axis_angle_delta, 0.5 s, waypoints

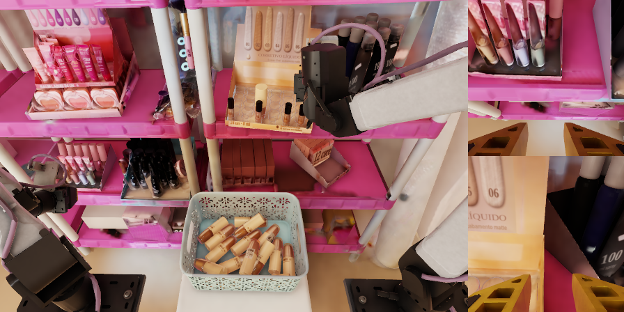R 423 -171 396, 95 -20 -23, -18 -98 12, 30. L 303 504 105, 76 0 -65, 0 -100 0, 26. Camera -168 -4 740, 70 4 -71, 3 -100 -3

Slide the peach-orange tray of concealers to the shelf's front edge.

right position: 3.0 0.2 -0.7; rotation: 0.38 0.24 0.89 2.7; gripper: 3.0
left position: 0.0 0.0 0.0; gripper: 2.6
